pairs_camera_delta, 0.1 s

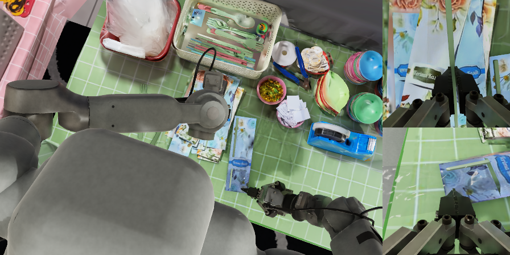R 140 166 1478, -70 -15 70, 34 -93 14, 0. L 60 -44 1467, 9 -1 100, 98 21 -8, 4. Camera 1495, 0 -15 -99

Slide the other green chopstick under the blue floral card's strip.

R: position x=+1 y=+2 z=+2 rotation rx=-0.3 ry=+0.2 rz=-0.1 | L: position x=+33 y=+0 z=+0 rotation rx=+1.0 ry=-0.1 rz=-0.9 grip=-4
